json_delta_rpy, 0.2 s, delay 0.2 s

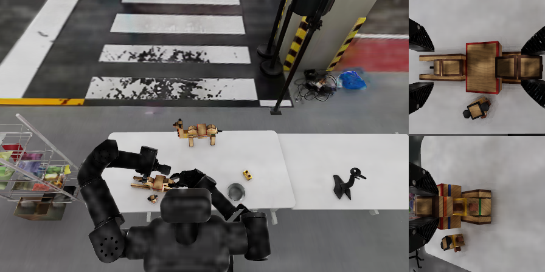R 396 127 122, 14 71 -69, -98 18 -1, 31. L 425 277 152, 4 24 -97, -98 19 1, 46. Camera -94 -38 1429, 53 -4 -85, -4 -100 2

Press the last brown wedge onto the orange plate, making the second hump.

{"right": {"position": {"x": -0.2, "y": 0.8, "z": -0.7}, "grip": 0.17}, "left": {"grip": 0.49}}
